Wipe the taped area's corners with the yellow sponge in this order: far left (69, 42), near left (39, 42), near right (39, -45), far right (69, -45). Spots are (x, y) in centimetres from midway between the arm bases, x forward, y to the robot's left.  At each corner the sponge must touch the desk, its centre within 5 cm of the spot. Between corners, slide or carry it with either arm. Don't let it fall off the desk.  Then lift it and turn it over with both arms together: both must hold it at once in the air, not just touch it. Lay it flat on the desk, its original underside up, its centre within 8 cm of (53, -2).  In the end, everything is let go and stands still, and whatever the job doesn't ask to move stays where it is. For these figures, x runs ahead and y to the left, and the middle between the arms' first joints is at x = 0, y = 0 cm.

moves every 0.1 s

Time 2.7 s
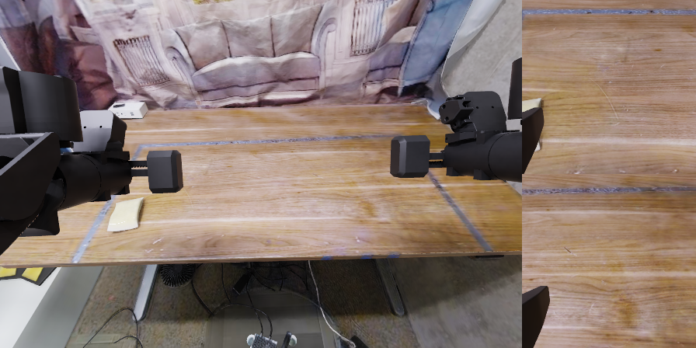C546 R573571323497565576600500503086 L447572317496565576600501505087

L492509506
L484518512500498500500
L472533517501496500500
L465542519501495500500
L457550516501495500500
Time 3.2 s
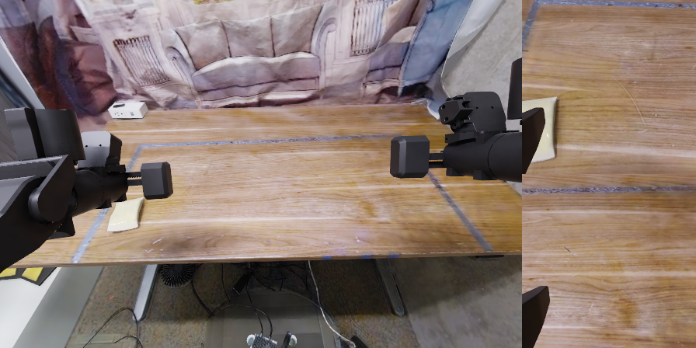C546 R573571323497565576600500503086 L435586323491564576599501510086

L455552512501495500500
L454554504501495500500
L454555497501494501500
L457552489502495501500
L460548485502495501500
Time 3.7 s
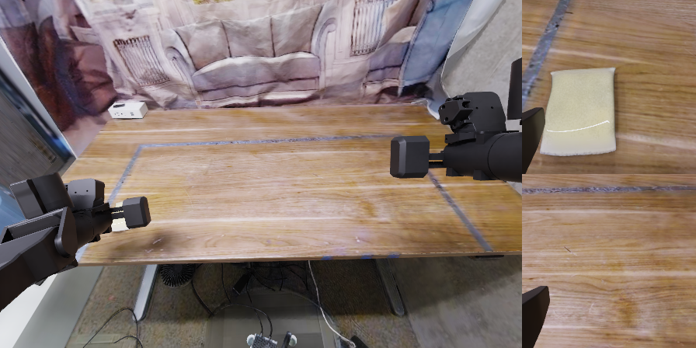C546 R573572323497565576600500503086 L414611323484563576598502519086

L471536486502497501500
L479527488501497500500
L490513494
L496504498
hold
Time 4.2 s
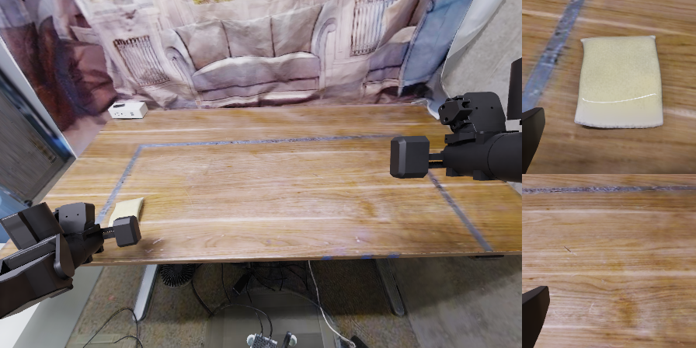C546 R573572323497565576600500503086 L405622318482561577597501523086

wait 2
L499507507
L498514515
L497520521
L496522525
L495519522
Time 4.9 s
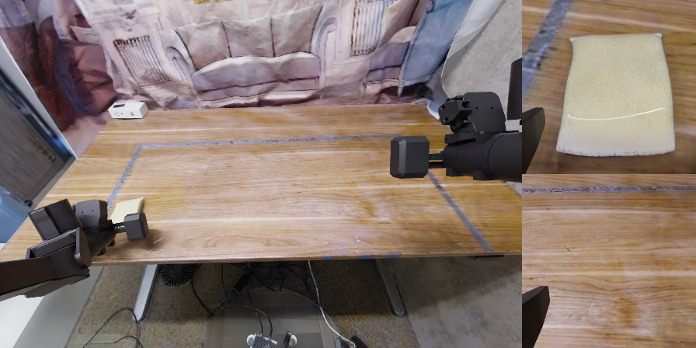C546 R573572323497565576600500503086 L404630326482562577598501522086

L496515519
L497509513
L497506509
L499503504
L499500502
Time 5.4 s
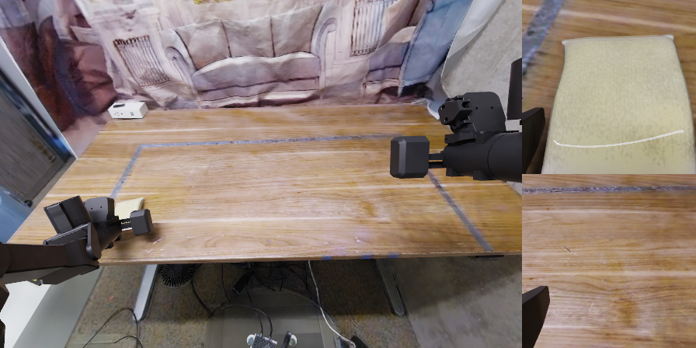C546 R573572323497565576600500503086 L403635331482562577598501522086

hold
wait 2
L500500501500500501494
L501500502500500501494
L500501500500500500488
L499499500500500500488
